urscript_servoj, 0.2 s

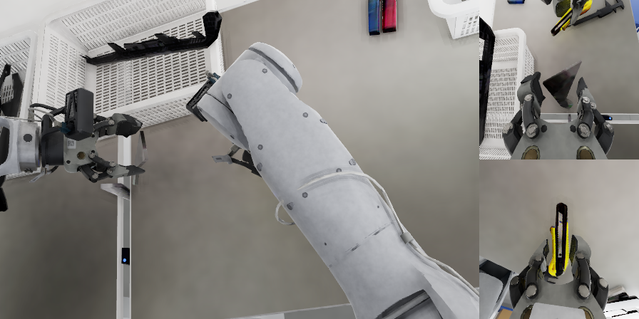R joints -52 -92 51 -77 -71 -14 88, 426 27 60, 14 21 -97, 81 -58 -1, 41. L joints -6 -28 42 -86 47 -30 25, 402 240 121, 21 -75 -62, -98 -20 -9, 64. Camera 161 -207 727, 32 38 -87, 12 -93 -36
servoj([-0.9106, -1.6004, 0.8862, -1.3416, -1.2431, -0.2398, 1.5279]) # right
rq_move(168) # right
servoj([-0.0975, -0.4824, 0.7322, -1.5071, 0.8222, -0.5224, 0.4330]) # left
rq_move(119) # left

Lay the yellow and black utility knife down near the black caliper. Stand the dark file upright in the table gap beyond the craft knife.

servoj([-0.8899, -1.5736, 0.7810, -1.3575, -1.1509, -0.4405, 1.5291]) # right
rq_move(255) # right
servoj([-0.0143, -0.3847, 0.7118, -1.5595, 0.6744, -0.3455, 0.4970]) # left
rq_move(205) # left
